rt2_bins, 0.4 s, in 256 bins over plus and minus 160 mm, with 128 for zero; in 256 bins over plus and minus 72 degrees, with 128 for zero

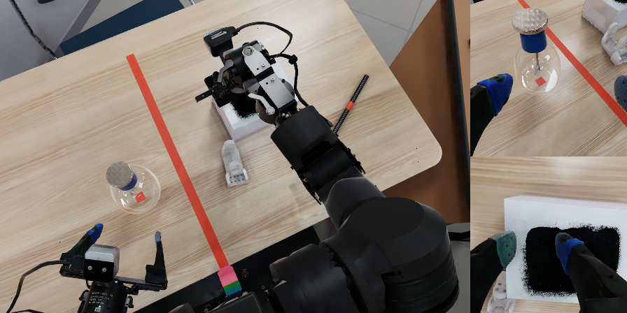R 401 -161 92, 30 3 -95, 7 -100 -1, 35. L 200 120 164, 78 -50 -38, -54 -84 0, 93. Camera 43 -4 872, 27 -13 -95, -43 -90 0

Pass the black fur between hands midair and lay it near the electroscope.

0 129 127 129 128 128 128 255 128 128 128 128 128 128 102
